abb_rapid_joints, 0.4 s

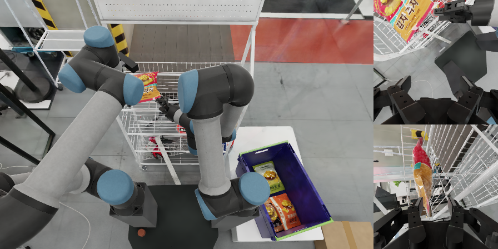R joints -165 -51 140 -242 -63 78, 431 128 99, 64 66 -40, -29 -27 -92, 46. L joints -204 -118 117 -88 -91 17, 321 251 303, -2 0 -100, -66 -75 1, 85. Camera -198 6 1024, 49 -1 -87, 1 -100 2
T_ROB_R: MoveAbsJ [-164.6,-51.2,139.8,-241.9,-62.7,78.3], vmax, fine, tool0;
T_ROB_R: g_MoveTo 46.2;
T_ROB_L: MoveAbsJ [-203.9,-117.5,116.6,-88.3,-90.6,17.4], vmax, fine, tool0;
T_ROB_L: g_MoveTo 84.9;

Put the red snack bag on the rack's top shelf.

T_ROB_R: MoveAbsJ [-165.7,-52.1,141.7,-243.0,-61.7,77.8], vmax, fine, tool0;
T_ROB_R: g_MoveTo 46.6;
